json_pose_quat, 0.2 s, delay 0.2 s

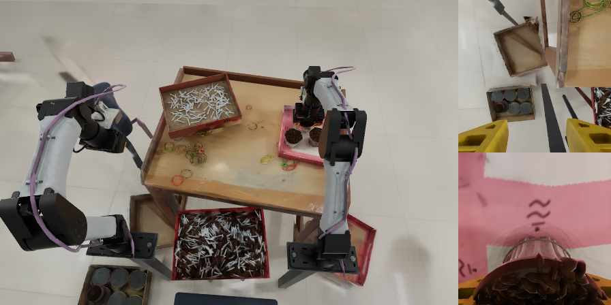R 489 -289 38, 7 -4 -100, -1 -100 4, 51. L 241 346 191, 25 -2 -97, -8 -100 0, 40. Camera -177 -38 881, 52 4 -85, 7 -100 0
{"right": {"position": [0.489, -0.289, 0.038], "rotation": [0.020, 0.999, -0.004, 0.037], "gripper": 0.051}, "left": {"position": [0.241, 0.346, 0.191], "rotation": [0.006, 0.991, -0.041, 0.124], "gripper": 0.040}}

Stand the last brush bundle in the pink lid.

{"right": {"position": [0.501, -0.285, 0.038], "rotation": [0.002, 0.998, 0.001, 0.063], "gripper": 0.032}, "left": {"position": [0.242, 0.346, 0.191]}}
